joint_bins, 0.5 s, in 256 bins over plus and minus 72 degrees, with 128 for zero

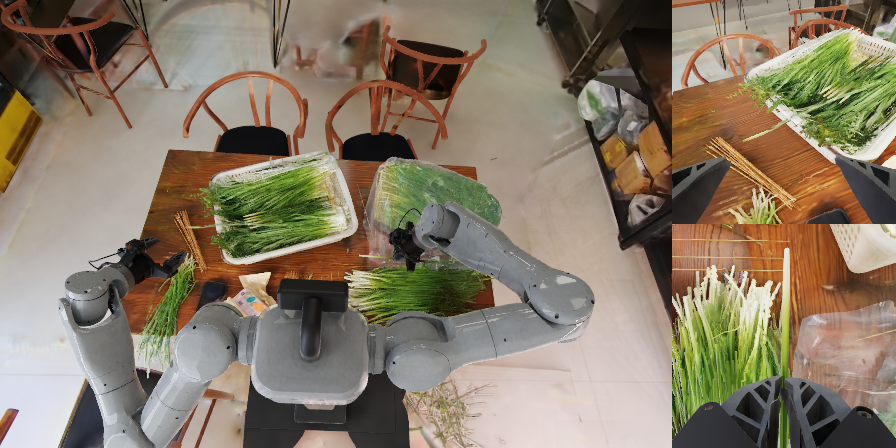R joints -125 20 111 -121 45 24 50, 319 -215 143, 1 34 -94, 100 -2 1, 5. L joints 139 -60 -168 -128 -28 46 -69, 259 416 252, 76 -28 -59, -37 -93 -3, 79. Camera -148 -41 1213, 47 1 -88, 6 -100 2

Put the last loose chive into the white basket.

106 158 156 132 160 137 108 8 128 128 128 128 128 128 128 255
